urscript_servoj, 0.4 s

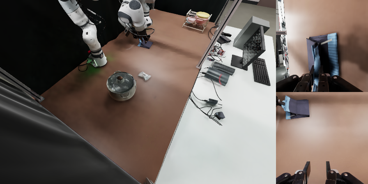R joints 40 -18 -24 -137 21 127 -88, 440 -315 305, 0 42 -91, 100 2 1, 35. L joints -80 25 -11 -131 75 116 -63, 184 56 62, 82 5 -57, -57 -2 -82, 12. Camera 872 -1143 881, -28 47 -83, 86 52 0
servoj([0.7068, -0.3104, -0.4236, -2.3942, 0.3670, 2.2119, -1.5278]) # right
rq_move(155) # right
servoj([-1.3956, 0.4419, -0.1985, -2.2870, 1.3021, 2.0247, -1.1043]) # left
rq_move(221) # left

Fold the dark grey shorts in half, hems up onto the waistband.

rq_move(156) # right
servoj([-1.3956, 0.4419, -0.1985, -2.2870, 1.2971, 2.0247, -1.1037]) # left
rq_move(244) # left
